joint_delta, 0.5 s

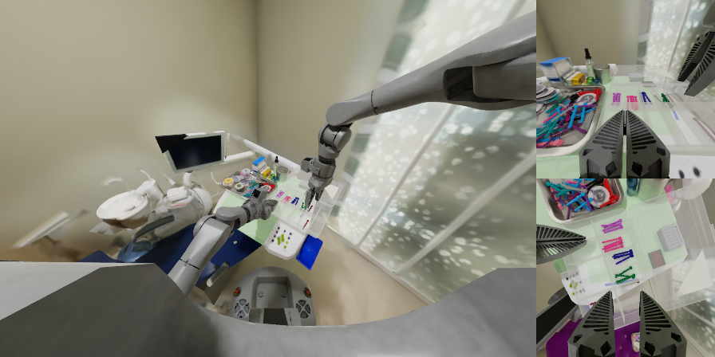R joints 28 -30 -135 -86 123 -56 -10, 288 -180 77, 9 1 -100, 60 -80 5, 61. L joints 92 14 17 -116 -3 41 -18, 323 -8 34, 72 -52 -47, -58 -81 1, 2. Base. Camera -222 25 586, 81 1 -59, 1 -100 0

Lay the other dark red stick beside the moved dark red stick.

R479556493577222483802501 L500500500500500500500498 B500500500
